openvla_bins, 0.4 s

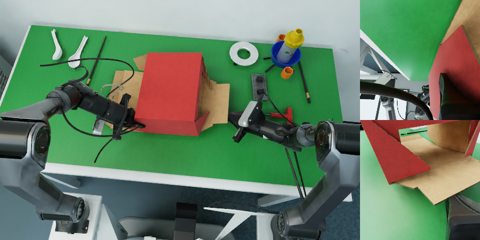R 156 -13 884, -77 -30 56, 53 -78 32, 0. L -123 14 841, 71 36 61, 13 -91 39, 3. Camera 861, 0 -38 -93

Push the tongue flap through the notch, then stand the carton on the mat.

106 121 104 129 127 128 0 128 128 128 128 128 128 0
